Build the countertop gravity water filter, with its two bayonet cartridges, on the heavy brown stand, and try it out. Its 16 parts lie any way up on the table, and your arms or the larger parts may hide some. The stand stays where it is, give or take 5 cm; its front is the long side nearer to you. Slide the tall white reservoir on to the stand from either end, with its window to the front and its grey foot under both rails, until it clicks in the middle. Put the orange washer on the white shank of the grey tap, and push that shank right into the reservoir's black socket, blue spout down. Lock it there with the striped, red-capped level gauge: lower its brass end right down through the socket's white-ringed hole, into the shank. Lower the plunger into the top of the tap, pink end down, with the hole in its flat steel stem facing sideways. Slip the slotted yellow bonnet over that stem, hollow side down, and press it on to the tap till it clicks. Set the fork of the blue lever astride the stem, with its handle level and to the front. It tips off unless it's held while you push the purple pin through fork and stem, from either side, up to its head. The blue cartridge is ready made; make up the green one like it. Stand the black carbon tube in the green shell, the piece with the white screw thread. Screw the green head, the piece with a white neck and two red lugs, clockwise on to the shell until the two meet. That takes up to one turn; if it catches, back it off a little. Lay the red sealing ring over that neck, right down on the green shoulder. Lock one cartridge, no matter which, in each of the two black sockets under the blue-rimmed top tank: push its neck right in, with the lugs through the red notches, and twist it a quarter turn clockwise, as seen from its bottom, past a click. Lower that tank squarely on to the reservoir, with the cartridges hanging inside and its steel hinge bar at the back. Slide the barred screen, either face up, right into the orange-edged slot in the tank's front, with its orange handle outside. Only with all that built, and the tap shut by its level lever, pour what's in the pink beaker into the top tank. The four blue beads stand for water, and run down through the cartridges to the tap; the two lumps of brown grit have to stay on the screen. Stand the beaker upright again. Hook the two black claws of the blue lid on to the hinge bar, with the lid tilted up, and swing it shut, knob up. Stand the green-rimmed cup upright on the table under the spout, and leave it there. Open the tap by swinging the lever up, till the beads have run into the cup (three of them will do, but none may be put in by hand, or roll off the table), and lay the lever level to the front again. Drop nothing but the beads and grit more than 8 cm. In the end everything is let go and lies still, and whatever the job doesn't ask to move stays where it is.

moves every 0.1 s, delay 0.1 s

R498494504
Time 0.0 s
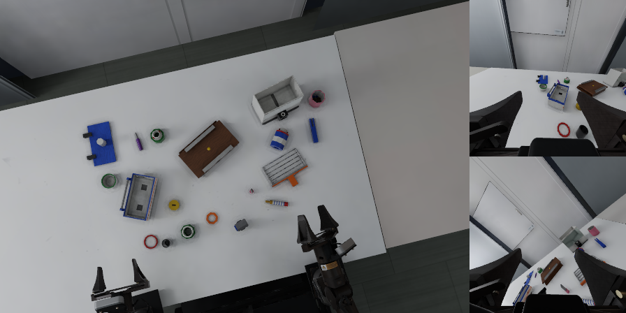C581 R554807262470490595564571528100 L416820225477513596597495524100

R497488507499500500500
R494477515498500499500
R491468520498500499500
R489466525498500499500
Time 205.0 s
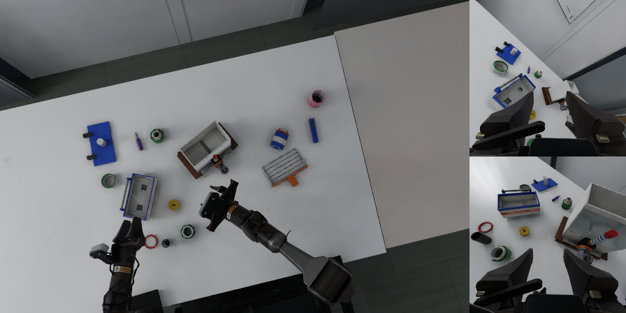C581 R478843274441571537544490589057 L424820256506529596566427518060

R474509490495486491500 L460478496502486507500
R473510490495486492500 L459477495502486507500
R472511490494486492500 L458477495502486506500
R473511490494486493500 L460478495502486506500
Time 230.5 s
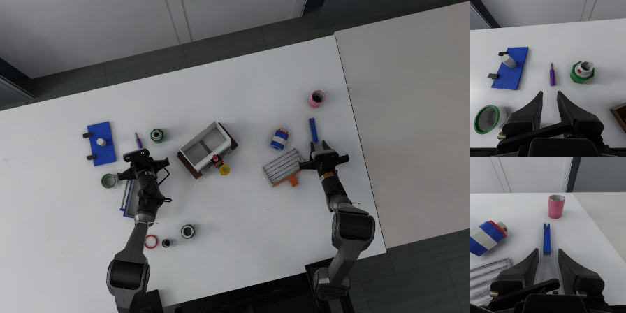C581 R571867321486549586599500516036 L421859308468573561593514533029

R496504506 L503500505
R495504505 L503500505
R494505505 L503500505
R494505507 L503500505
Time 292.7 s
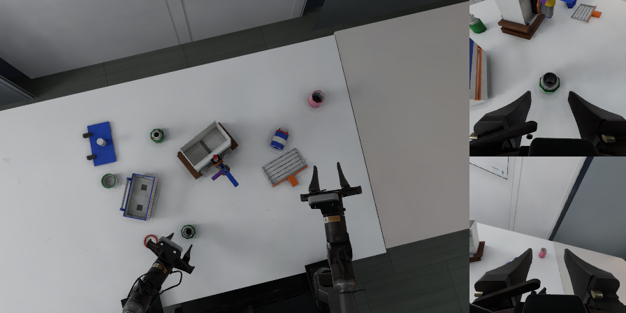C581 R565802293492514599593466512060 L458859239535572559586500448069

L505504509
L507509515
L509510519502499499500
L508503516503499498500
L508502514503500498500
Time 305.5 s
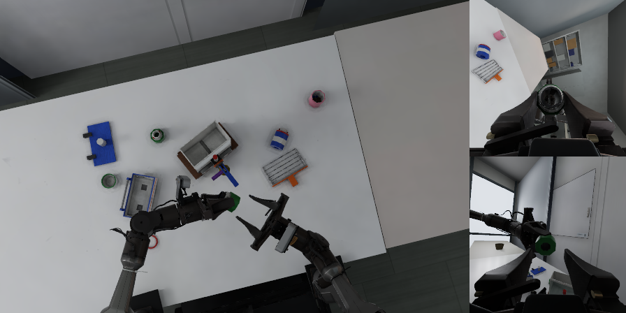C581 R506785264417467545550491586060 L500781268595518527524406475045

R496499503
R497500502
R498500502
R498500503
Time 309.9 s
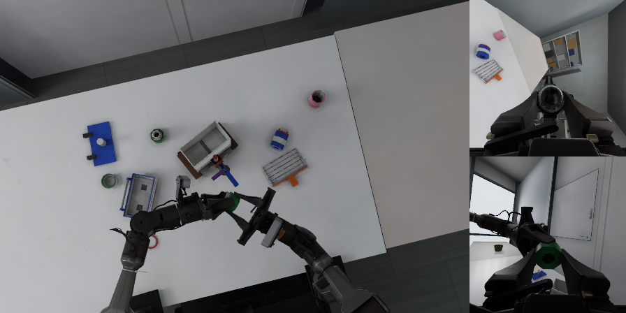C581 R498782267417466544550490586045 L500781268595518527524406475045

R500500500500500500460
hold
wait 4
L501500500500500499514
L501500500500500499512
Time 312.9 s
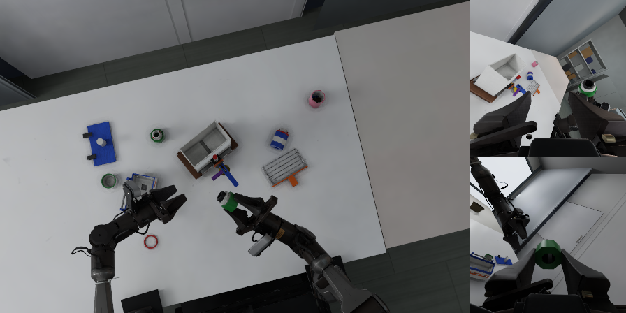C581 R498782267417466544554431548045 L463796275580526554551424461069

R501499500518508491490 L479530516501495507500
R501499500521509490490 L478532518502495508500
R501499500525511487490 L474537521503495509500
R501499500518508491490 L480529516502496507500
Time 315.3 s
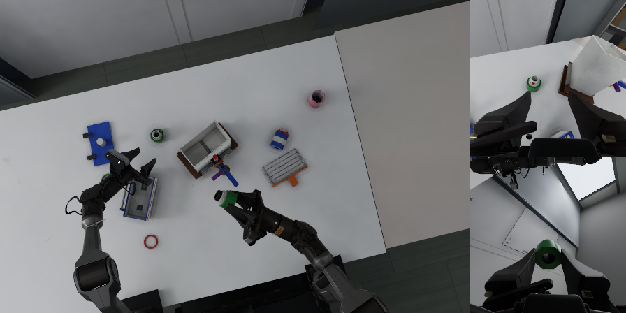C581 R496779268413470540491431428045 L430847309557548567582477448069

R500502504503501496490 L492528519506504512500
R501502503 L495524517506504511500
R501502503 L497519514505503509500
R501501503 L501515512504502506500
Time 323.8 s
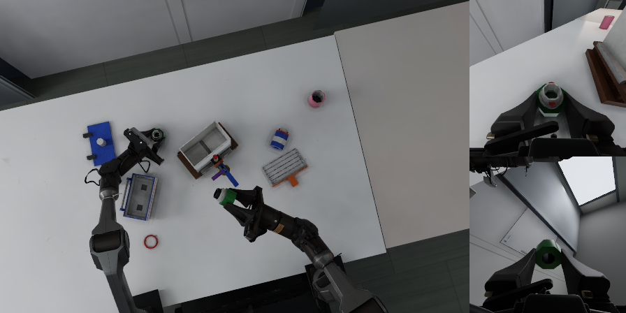C581 R496779269412473540487435425045 L436868329556551566577500436045

L501470500498499498490
L501454499497499495490
L506441492493497490490
L513434485490497485490
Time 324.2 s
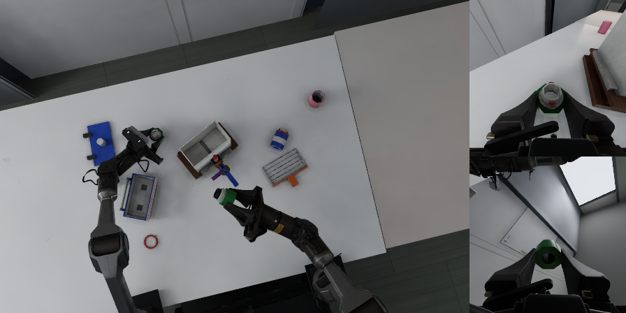C581 R496779269412473540487435425045 L436861328556552565578496437045

L519433478488496482490
L522435472487496481490
L523439469486496481490
L523440468486496481490
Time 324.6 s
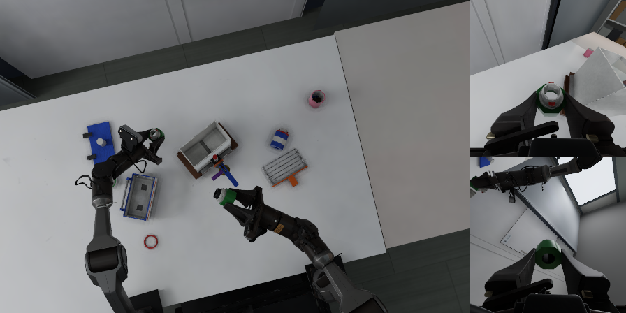C581 R496779269412473540487435425045 L440840322560549563579474444045

L525440466486496481490
L527441465487496482490
L528442465487496482490
L528443465487496482490
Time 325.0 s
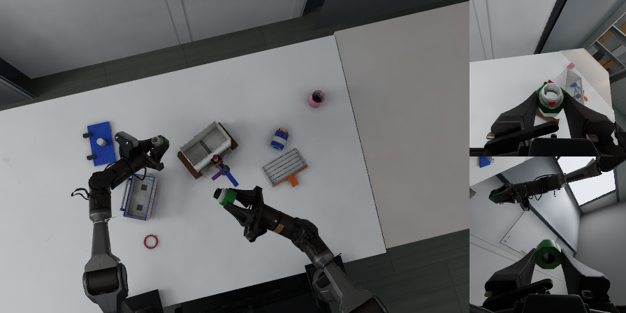C581 R496779269412473540487435425045 L448820313566545561575451455045

L528444464486496482490
L529444463486496482490
L530446462486496481490
L530447462486496481490
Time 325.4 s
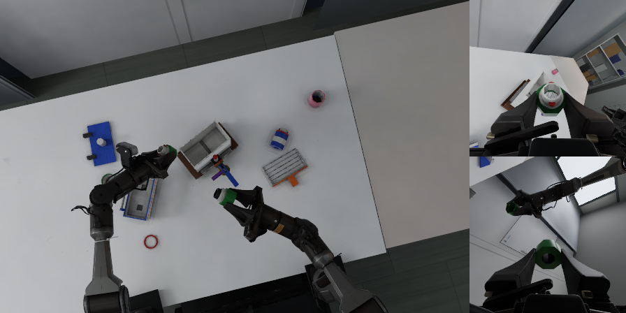C581 R496779269412473540487435425045 L457802302570540559565431469045

L531450462486496481490
L532451463486496481490
L533456464486496482490
L532461466487495483490
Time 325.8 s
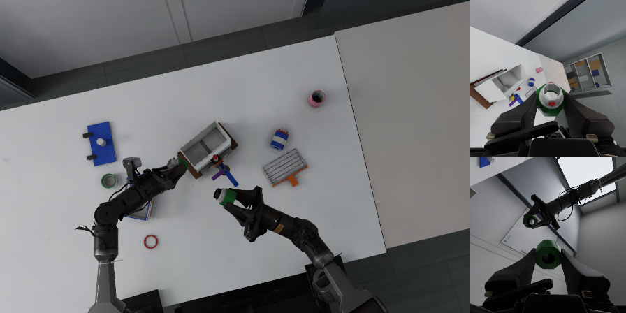C581 R496779269412473540487435425045 L467785290575533558550415484045

L527472474489496486490
L519482483491495489490
L513489489494496492490
L509492493496496494490
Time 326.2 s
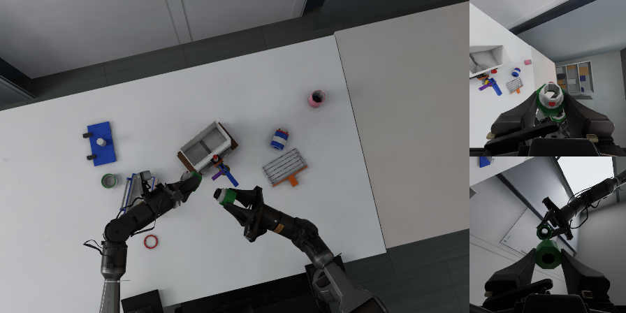C581 R496779269412473540487435425045 L477777281578529556537407497045

L508494495498497496490
L507494497499498497490
L507495497
L507496497
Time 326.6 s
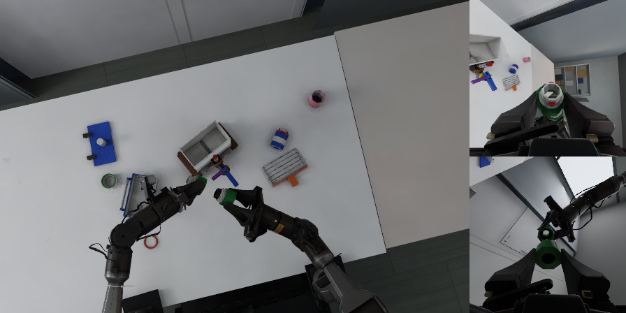C581 R496779269412473540487435425045 L480777279578528556534406501045

L507496497
L507495497501498498490
L504494498
L501493500
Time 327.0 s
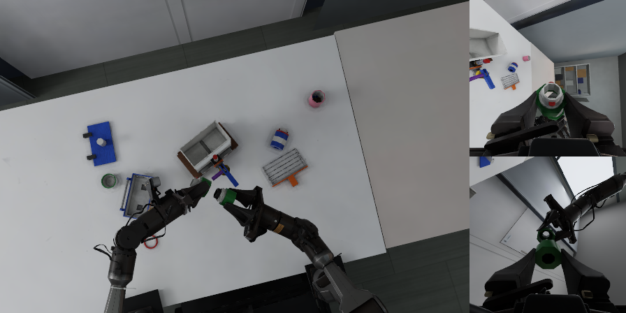C581 R496779269412473540487435425045 L483778278577528557533406502045

L500493501
L499493501
L499494501
L499494501
L499493500
L499493501
L499494501
L499493501
L499493501
L499494501
L499493501
L499493501
L499494501
L499494501
L499494501
L499493501
L499493501
L499494500
L500494500
L500494500
L500495501
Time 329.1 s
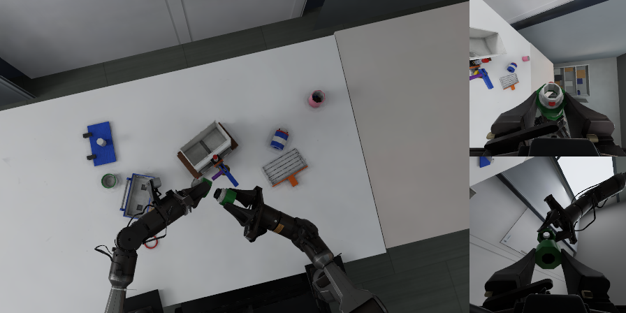C581 R496779269412473540487435425045 L483777277577528557533405502045

L499495500
L499495500
L502495499
L505495498
L507495498
L507496498
L506497497
L506497497
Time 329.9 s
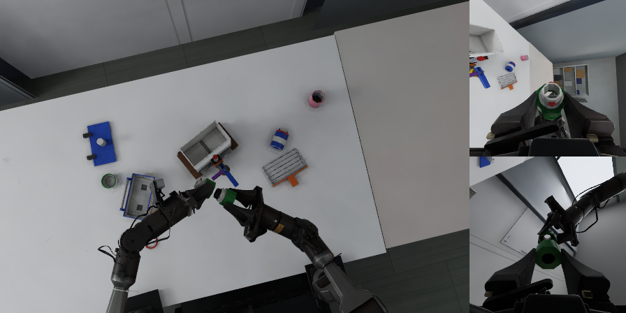C581 R496779269412473540487435425045 L486777277577527557532405501045

L504497498
L501497500
L499498500
L499498500
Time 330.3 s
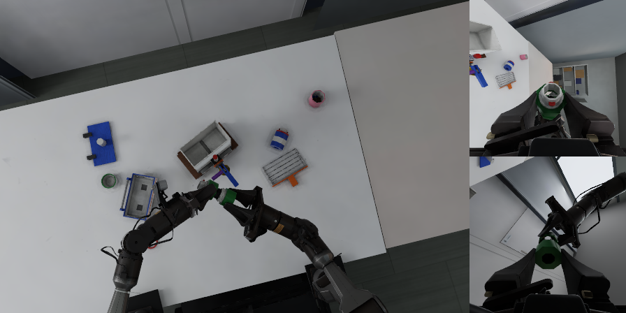C581 R496779269412473540487435425045 L487777276578527557531405502045

L499498500
L499497500
L499497500
L499497501
L499497500
L499497500
L499497501
L499497500
L499497500
L499497501
L499497500
L499497500
L499497500
L499497501
L499497501
L499497500
L499497500
L499497500
L499497501
L499498501
L501498500
L504499499500499500490
L505500498
L506500498
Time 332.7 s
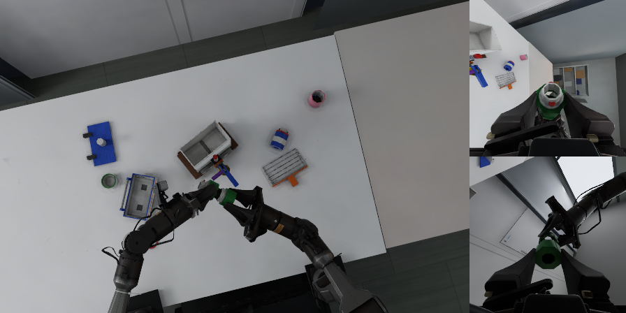C581 R496779269412473540487435425045 L488777276577527558532405502045

L503501499
L501500499
hold
hold
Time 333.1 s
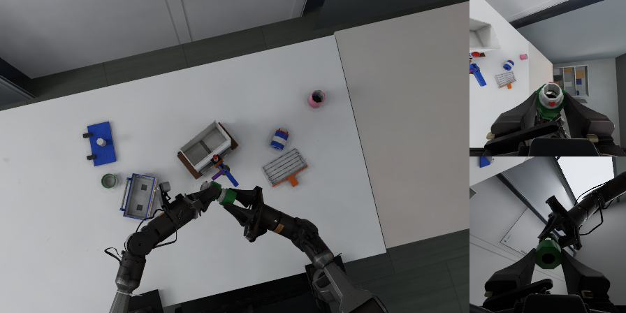C581 R496779269412473540487435425045 L489777275577527558532405502045

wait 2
L501500500
L502501500
L503501499
L503501499
L503502498
L503501498
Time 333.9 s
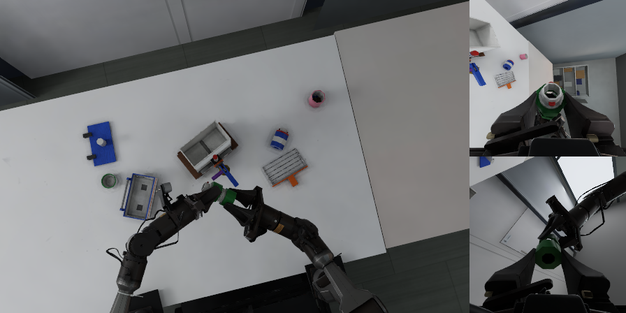C581 R496779269412473540487435425045 L490777275577527558532405502045

L504501498
L504501498
L505501498
L505501498
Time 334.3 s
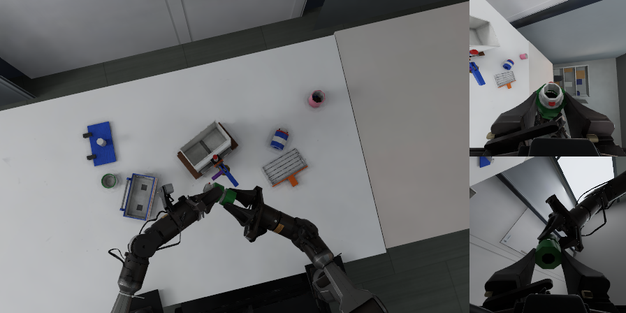C581 R496779269412473540487435425045 L491778274576527559532405502045

L504501498
L504501497
L504501497
L503501497
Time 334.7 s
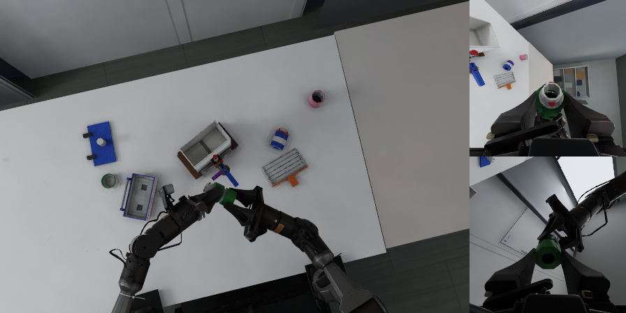C581 R496779269412473540486435425045 L491778275576527560532405502045

L503501497
L504501497
L504501497
L504501497
L503501497
L504501497
L503501497
L503501497
L503501497
R500500500480493509490 L503501497
R500500500459486518490 L503501497
R500500500444481525490 L503501497
R500500500438479528490 L503501498
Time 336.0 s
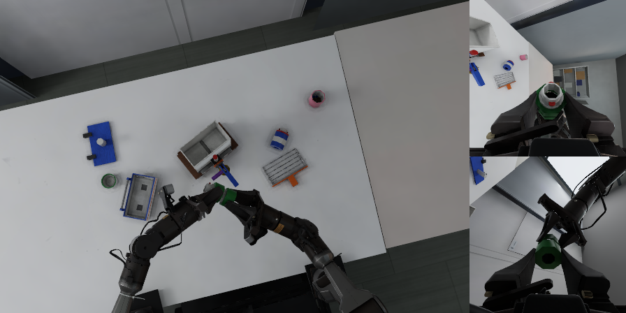C581 R496779269412472539501417444045 L491778274576527560532405502045

R500500500437479528490 L502501498
R500501501437479528490 L502501499
R500500501451483522490
R499498501466487516490
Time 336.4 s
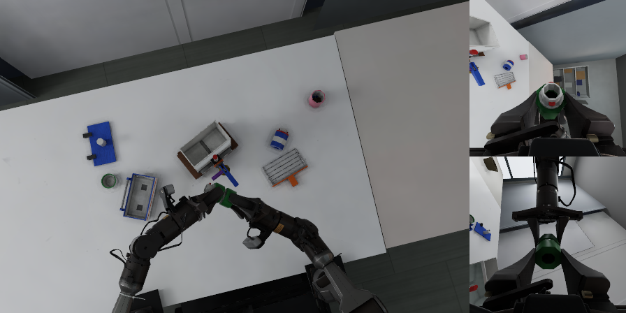C581 R496780270412472539535407512045 L491778274576527559532405502045

R499499502462486517490
R499499501452483522490
R499499500463487517490
R499499500480493509490
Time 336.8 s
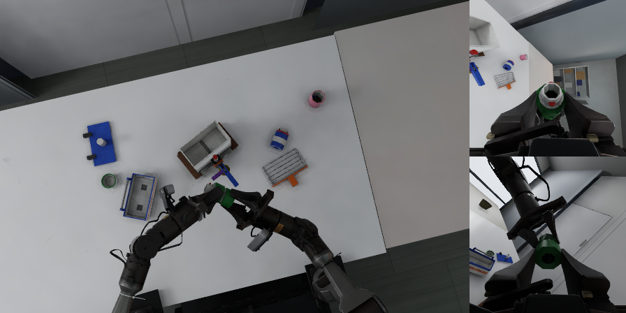C581 R496780270413471539548432556045 L491778274576527560532405502045

R500500501493498503490
hold
hold
hold
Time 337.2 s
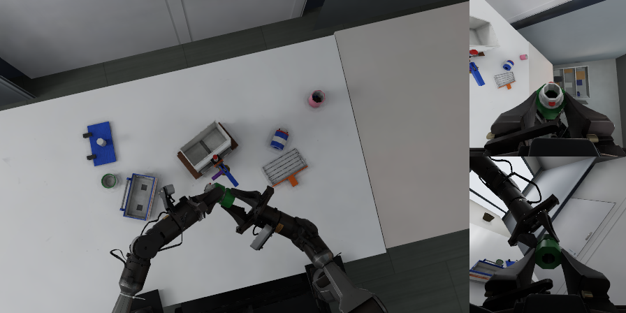C581 R496780270413471539549442565045 L491778274576527560532405502045

R500500501479493509490
R500500501459485518490
R500500501444480525490
R499500500439479527490
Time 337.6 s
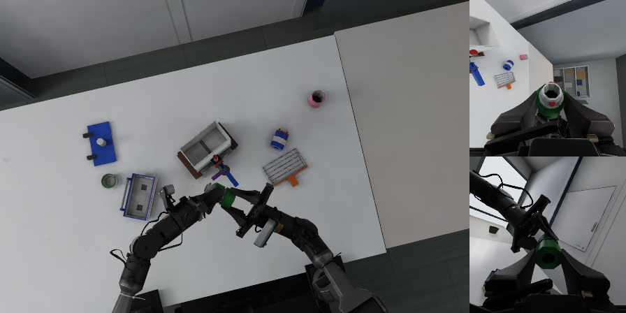C581 R496780269413471539548468582045 L491778274576527559532405502045

R498500501453483521490
R499500502467489515490
R499500502463487517490
R499500502452483522490
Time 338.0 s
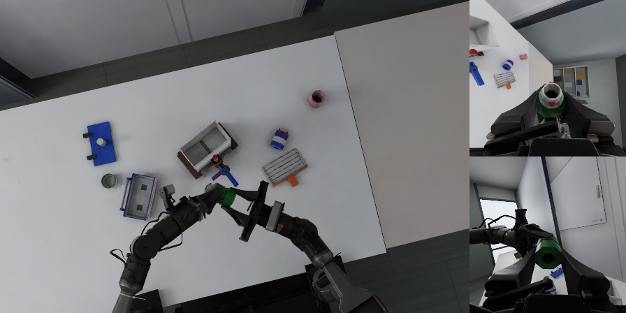C581 R495780269413470540533525591045 L491778274576526559532405502045

R499500502442479526490
R499500501438478527490
R498500502452484521490
R498501502467489515490
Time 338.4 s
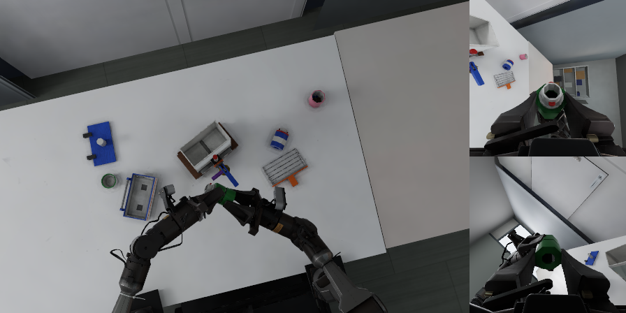C581 R495780269413470540500580560045 L492778274576527559532405502045

R498501502472491513490
R499500502469490514490
R499500502477493510490
R499500502488496505490
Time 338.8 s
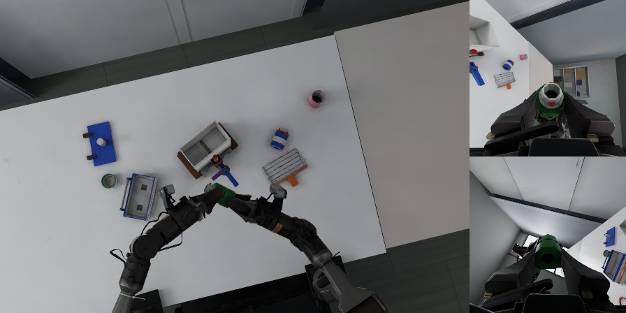C581 R495779269414470541481594527045 L491778274576527559532405502045

R499500502497499501490
R499500501
hold
hold
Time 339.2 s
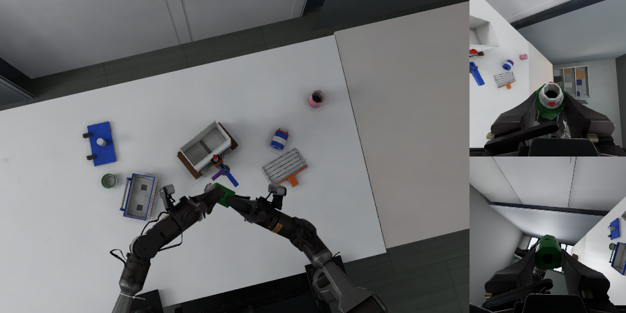C581 R495779269414470541477595520045 L491778274576527559532405502045

R502501500
R505502499
R504502498
R506503497
R508504496
R508504496
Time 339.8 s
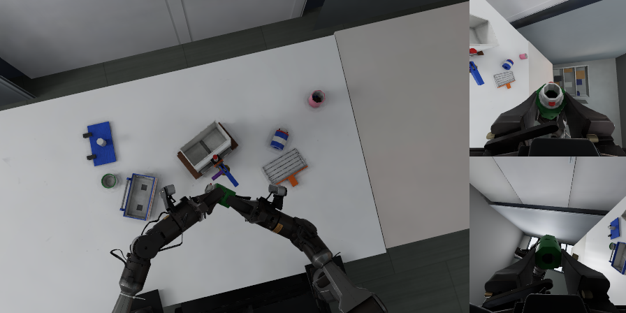C581 R495779269414470541477595520045 L492778274576527559532405502045

R506504498 L498499502
R505503499 L496499503
R504503500 L496499504
R504503500 L496499504
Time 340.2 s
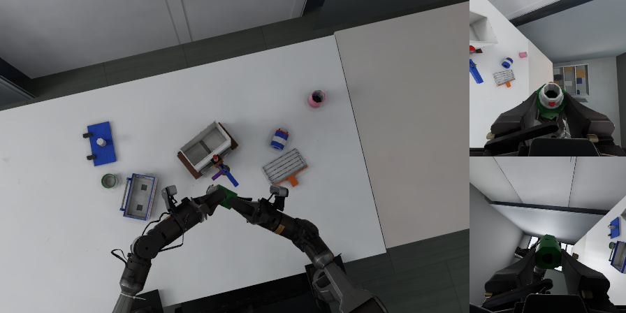C581 R496780268413470540477595520045 L493778273577527557532405502045

R504503500 L496499504
R504503500 L496499504
R504503500 L496499504
R503502500 L495498504
R503502500 L495498504
R502501501 L496498503
R502501501 L496498503
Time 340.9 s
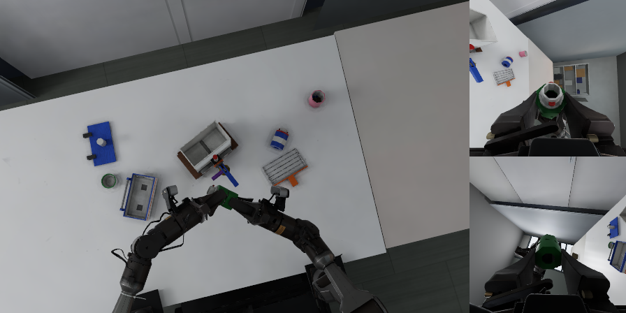C581 R497780268413470540477595520045 L493778273578527557532405502045

R502501501 L496498503
R501501501 L496498503
R501501501 L496498503
R501501501 L495498504
R501501501 L495498504
R501501501 L496498503
R501501501 L497498503
R501501501 L497498503
R498500502 L496498503
R496499504 L496498503
R495499504 L496498503
R495499504499501500515 L497498503
R495499504500501500515 L497498503
